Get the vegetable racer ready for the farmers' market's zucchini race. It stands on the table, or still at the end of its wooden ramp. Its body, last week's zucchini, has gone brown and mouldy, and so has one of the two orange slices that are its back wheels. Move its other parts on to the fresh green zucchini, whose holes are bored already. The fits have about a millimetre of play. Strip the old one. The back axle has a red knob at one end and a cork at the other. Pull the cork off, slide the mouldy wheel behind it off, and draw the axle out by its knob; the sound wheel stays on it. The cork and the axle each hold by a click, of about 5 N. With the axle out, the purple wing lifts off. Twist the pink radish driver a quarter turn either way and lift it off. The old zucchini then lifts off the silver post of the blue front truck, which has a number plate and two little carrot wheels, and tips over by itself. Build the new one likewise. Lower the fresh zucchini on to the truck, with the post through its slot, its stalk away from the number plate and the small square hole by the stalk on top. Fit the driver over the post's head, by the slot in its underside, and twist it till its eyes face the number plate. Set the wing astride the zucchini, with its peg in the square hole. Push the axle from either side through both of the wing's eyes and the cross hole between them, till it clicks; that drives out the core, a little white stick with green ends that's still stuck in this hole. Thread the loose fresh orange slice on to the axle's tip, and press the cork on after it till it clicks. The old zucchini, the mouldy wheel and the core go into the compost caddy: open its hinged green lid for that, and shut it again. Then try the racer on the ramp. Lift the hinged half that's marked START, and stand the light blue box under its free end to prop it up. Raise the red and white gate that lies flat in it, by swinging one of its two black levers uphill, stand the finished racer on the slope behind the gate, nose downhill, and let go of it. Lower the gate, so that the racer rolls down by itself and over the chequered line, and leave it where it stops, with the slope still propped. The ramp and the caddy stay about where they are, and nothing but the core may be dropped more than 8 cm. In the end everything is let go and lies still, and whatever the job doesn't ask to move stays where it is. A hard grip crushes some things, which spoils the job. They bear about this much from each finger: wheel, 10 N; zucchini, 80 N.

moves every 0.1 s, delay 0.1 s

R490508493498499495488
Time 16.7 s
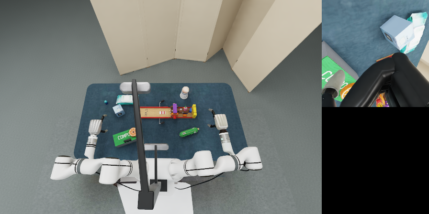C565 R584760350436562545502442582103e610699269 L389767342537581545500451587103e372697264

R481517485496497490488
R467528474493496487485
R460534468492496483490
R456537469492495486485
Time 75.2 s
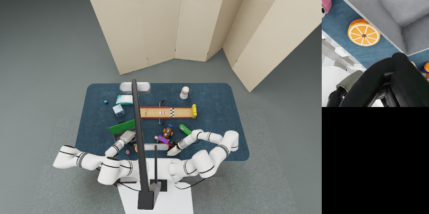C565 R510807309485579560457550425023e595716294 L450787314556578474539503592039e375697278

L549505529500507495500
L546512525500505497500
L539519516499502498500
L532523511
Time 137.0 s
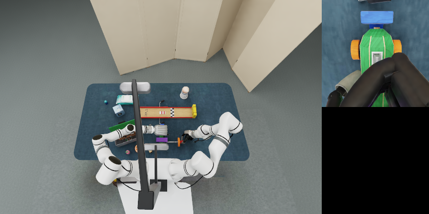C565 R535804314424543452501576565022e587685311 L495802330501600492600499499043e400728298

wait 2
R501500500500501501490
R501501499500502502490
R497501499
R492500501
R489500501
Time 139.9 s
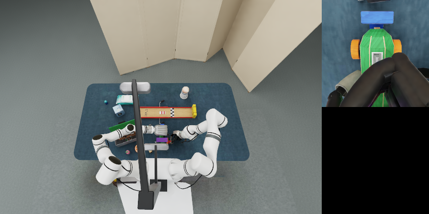C565 R512805314422542453502576565022e572691321 L495802330501600492600499499043e400728298

R497500501
hold
hold
hold
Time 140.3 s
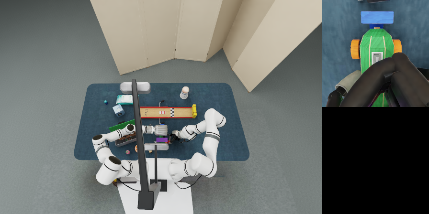C565 R510805314422542453501576565022e571691321 L495802330501600492600499499043e400728298

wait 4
L500500500500500500522
L500500500500500500522
L500500500500500500510
hold
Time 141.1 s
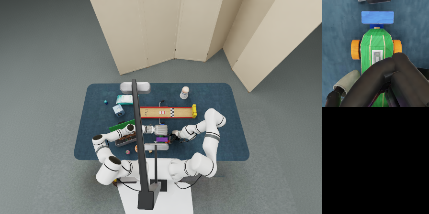C565 R510805314422542453501576565022e571691321 L495802330501600492600499499053e400728298

hold
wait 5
L499484501
L499468502
L499458504
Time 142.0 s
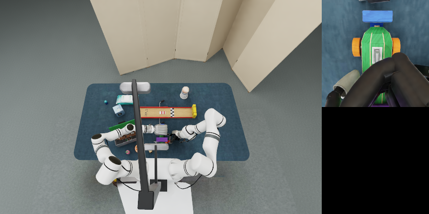C565 R510805314422542453501576565022e571691321 L495798330501600491600499499053e399724299

L498457503
R503500497500505500490 L498463502
R506500494500510500490 L499471501
R509501493500512500490 L499485501
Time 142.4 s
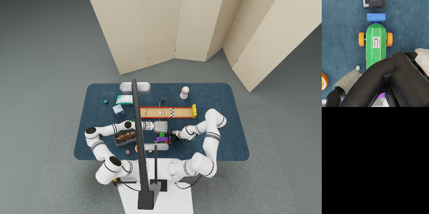C565 R511805314420542457504576565022e572692321 L495782331501600492600499499053e395711305

R509501496500513500490 L499496501
R510500499500513499490
R509500500500512499490
R509500503500512500490
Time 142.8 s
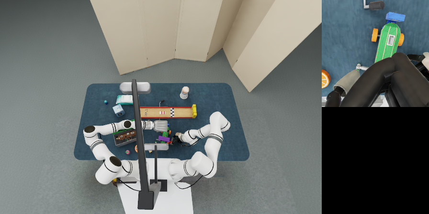C565 R514805313413542472517576563022e579697317 L495779331501600493600499499053e394708306

R509501505500513500490
R509501509501513500490
R508500510501512500490
R507500510500511500490
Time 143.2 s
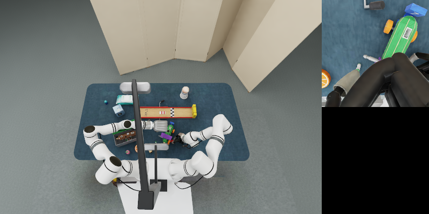C565 R517805316410541489528576559022e582700314 L495779331501600492600499499053e394707306

R506500509500509499490
R504501505500505499490
R503501502
hold
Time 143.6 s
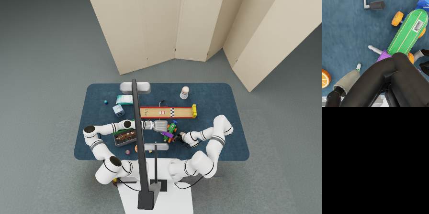C565 R519805318409542498533576556022e583701313 L495779331501600492600499499053e394707306

hold
hold
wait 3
L493501486497494499493
L486501472494488499493
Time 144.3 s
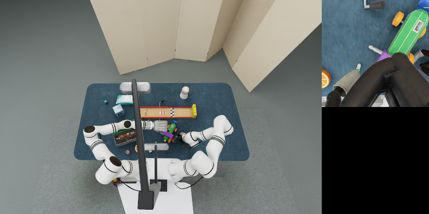C565 R519805318409542498534576556022e584701313 L494779330502600492600498501053e393707305

L474514469490480500487
L466525475488474500489
L474536486491481499489
L487541496495489499492
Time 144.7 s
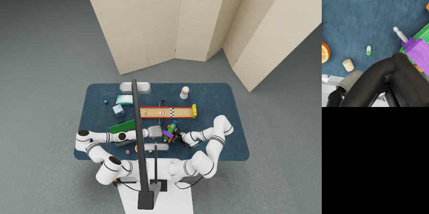C565 R519805318409542498534576556022e584701313 L484786319506598479596500528038e386707297

L496536499497494499500
L500528498498498499500
L502514499
L502503499
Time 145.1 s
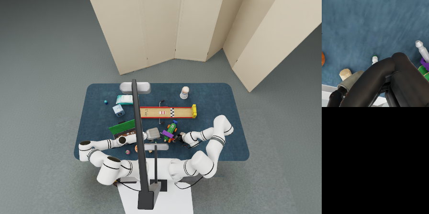C565 R519805318409542498534576556022e584701313 L481800319509597476594501535032e386720287

L502499500
L502499500
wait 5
L501507498
L502515495
L501520494
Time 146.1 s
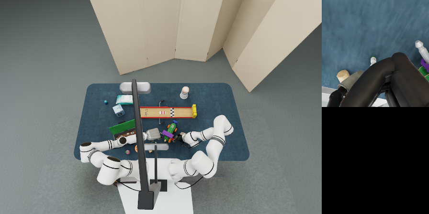C565 R519805318409542498534576556022e584701313 L482802318509597476594500535032e387723285

L502519495
L501516496
L501512497
L500507499500499500470
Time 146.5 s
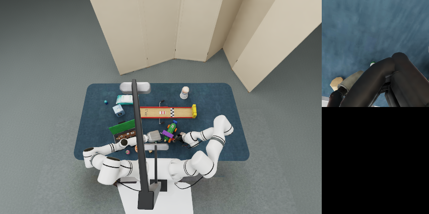C565 R519805318409542498534576556022e584701313 L483809316509597476594500535032e389730279

L499502500500499500470
L499501500500500500495
L499501501500500501495
L499501500500500501495
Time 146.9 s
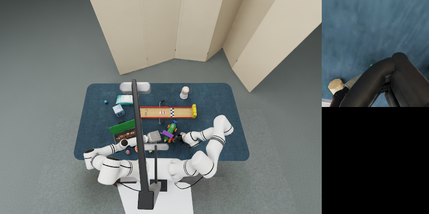C565 R519805318409542498534576556022e584701313 L483810316509597476594500535009e390731277

hold
hold
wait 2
L499486500
L500472500
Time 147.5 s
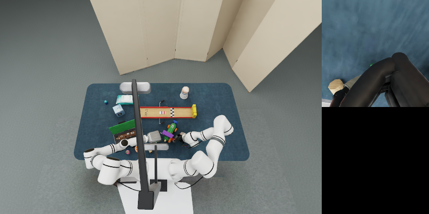C565 R519805318409542498534576556022e584701313 L483809316509597476594500535009e389729278

L484461506
L467458509
L453463514
L448468514
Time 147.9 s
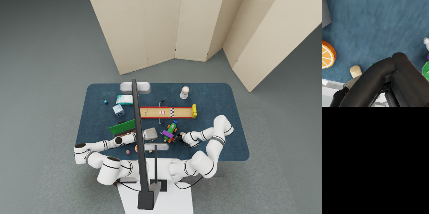C565 R519805318409542498534576556022e584701313 L474794318509597476594500535009e381716281

L443477514
L443484514499500499495
L449495511
L457503510
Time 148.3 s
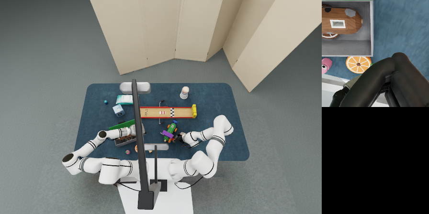C565 R519805318409542498534576556022e584701313 L451786324508597476594501534009e376711267

L475515506
L490523503
L500521499
L502517499
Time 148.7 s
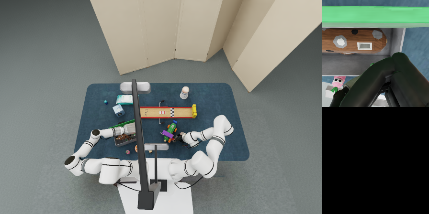C565 R519805318409542498534576556022e584701313 L441792327509597476594500535009e377715266

L503508500
L501503500
L501500500500501500525
L501500501500501500525
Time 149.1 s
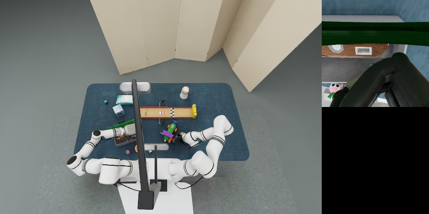C565 R519805318409542498534576556022e584701313 L441796326509597475594500534010e378718266

L501499501501500500515
L501500501501500500505
hold
hold
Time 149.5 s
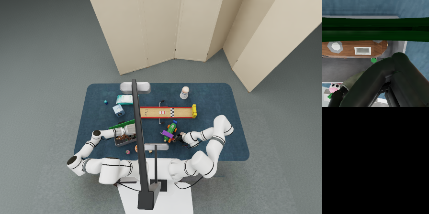C565 R519805318409542498534576556022e584701313 L441796326509597476594500534024e378718266

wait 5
L499485504
L497470508
L503472485505500502508
L511482459508500503508
